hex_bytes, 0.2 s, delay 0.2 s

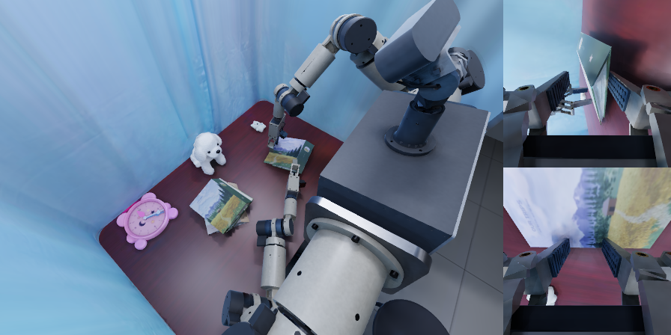R 108 799 658, 0 100 0, -45 0 -89, 46. L 186 773 522, 20 25 95, -5 97 -24, 52. Camera 821, 0 83 56, 100 0 0

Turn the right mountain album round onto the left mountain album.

7FC7F881180080080069F80080080080080080052B
